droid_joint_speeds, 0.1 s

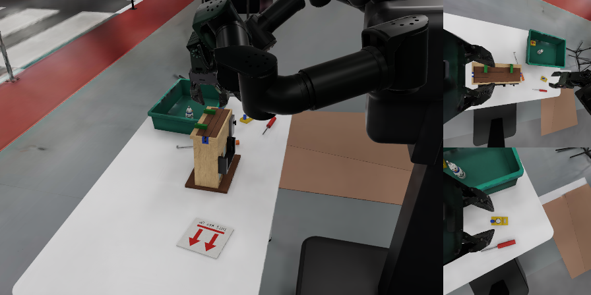R joints -97 -50 122 -94 141 -60 -42, 439 -393 81, -6 -15 -99, -91 41 -1, 54. L joints -83 30 -73 -105 24 72 -63, 470 11 264, 1 -38 -93, -100 -3 0, 49. Camera 152 1109 837, 21 -82 -54, -97 -25 0

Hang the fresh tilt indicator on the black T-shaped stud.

[0.15, 0.06, -0.02, 0.11, -0.03, 0.08, 0.09, 0.41, 0.00, 0.00, 0.00, 0.00, 0.00, 0.00, 0.00, 0.46]
